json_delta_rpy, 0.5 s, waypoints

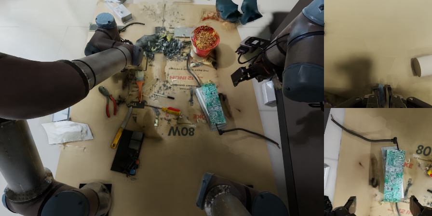R 420 -287 276, 15 2 -99, -17 98 -1, 87. L 671 247 18, 0 0 -100, 100 7 0, 16. Camera 100 14 779, 39 1 -92, 1 -100 0

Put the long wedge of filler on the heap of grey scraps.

{"right": {"position": {"x": 0.2, "y": 0.0, "z": 0.0}}, "left": {"position": {"x": -2.8, "y": 0.8, "z": 6.0}, "grip": 0.00}}
